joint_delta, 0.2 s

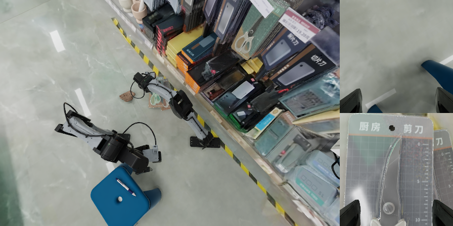R joints 52 138 122 -60 27 42, 382 53 59, 48 -12 -87, 8 -98 18, 69. L joints -115 81 89 -71 -1 -38, -133 13 255, -18 -42 -89, -95 -17 27, 72. Camera -108 -102 957, 31 4 -95, 5 -100 -3

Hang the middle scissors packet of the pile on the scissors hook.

R497499504509499509503 L499491509498498500500
